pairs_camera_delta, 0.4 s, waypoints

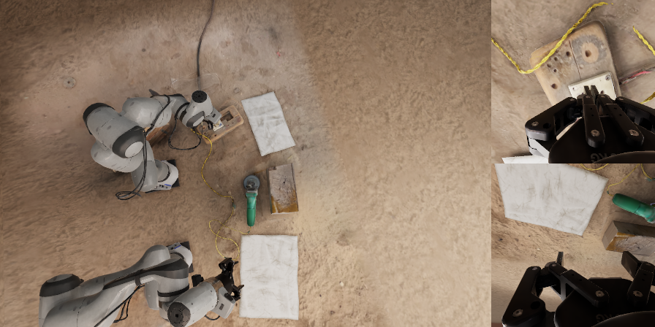R -25 450 930, 48 8 88, -24 -94 22, 87. L -209 -241 1377, 1 19 98, -20 -96 19, 5. Camera 1406, 0 -19 -98

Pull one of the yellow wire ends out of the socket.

L: position x=-8 y=+2 z=+6 rotation rx=+0.2 ry=-0.3 rz=-0.6 grip=-5
